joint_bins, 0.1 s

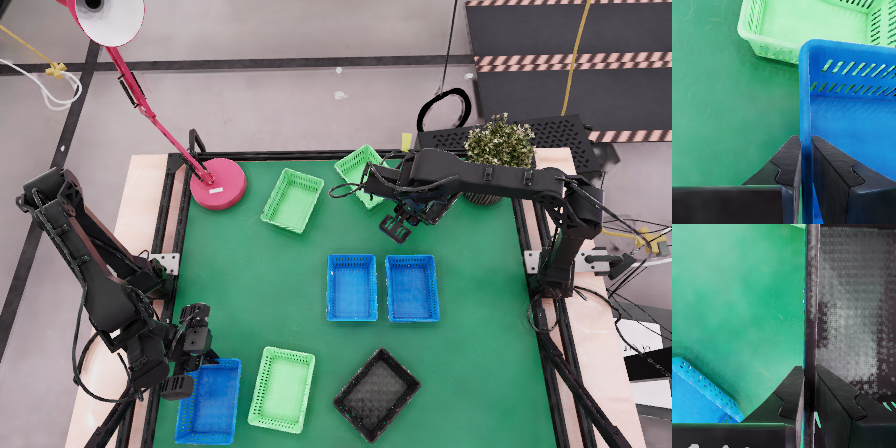R joints -16 105 92 -76 14 24, 137 -143 139, 23 -5 -97, 74 -63 21, 5. L joints -55 61 38 -38 -18 -53, -177 279 111, -19 -52 -83, -98 2 21, 5. Camera -265 2 1005, 40 3 -92, 0 -100 -3

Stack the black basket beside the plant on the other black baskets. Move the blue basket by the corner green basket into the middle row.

131 126 127 128 128 128 0 131 127 128 128 130 131 0
